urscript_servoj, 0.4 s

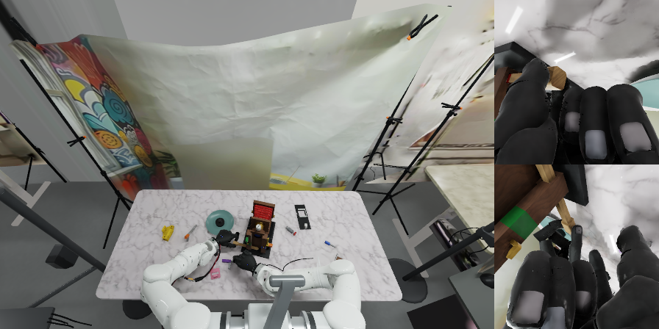R joints -40 -62 -19 -98 -72 37 6, 369 88 68, 16 41 -90, -68 -61 -40, 32, tips 15 -133 210, 29 -160 196, 12 -122 113, 25 -126 115, 25 -115 98. L joints 36 -45 13 -71 15 -12 28, 480 120 38, -20 -68 -71, 96 -27 -1, 17, tips -9 152 188, 1 166 190, -9 130 109, -4 127 98, 8 126 85. Camera -88 66 1320, 69 -1 -73, -1 -100 1
servoj([-0.6908, -1.0818, -0.3283, -1.7142, -1.2493, 0.6542, 0.1068]) # right
rq_move(165) # right
set_thumb([0.015, -0.133, 0.210]) # right
set_index([0.029, -0.160, 0.196]) # right
set_middle([0.012, -0.122, 0.113]) # right
set_ring([0.025, -0.126, 0.115]) # right
set_little([0.025, -0.115, 0.098]) # right
servoj([0.6269, -0.7833, 0.2215, -1.2327, 0.2555, -0.2066, 0.4837]) # left
rq_move(210) # left
set_thumb([-0.009, 0.152, 0.188]) # left
set_index([0.001, 0.166, 0.190]) # left
set_middle([-0.009, 0.130, 0.109]) # left
set_ring([-0.004, 0.127, 0.098]) # left
set_little([0.008, 0.126, 0.085]) # left

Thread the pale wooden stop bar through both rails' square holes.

rq_move(168) # right
set_thumb([0.015, -0.132, 0.210]) # right
set_index([0.028, -0.161, 0.197]) # right
servoj([0.6277, -0.7925, 0.2188, -1.2481, 0.2503, -0.1890, 0.4779]) # left
rq_move(255) # left
